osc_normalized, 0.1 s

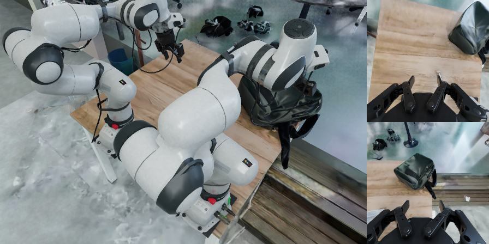R 350 -334 395, 48 -3 -88, -1 -100 3, 89. L 308 206 308, 20 -11 -97, 10 -99 13, 71. Camera -417 -476 1004, 50 43 -76, 65 -76 -1

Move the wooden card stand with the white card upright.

[0.000, 0.000, 0.000, 0.000, 0.000, 0.000, -0.99, -0.023, -0.058, -0.051, -0.020, 0.048, 0.016, -0.48]
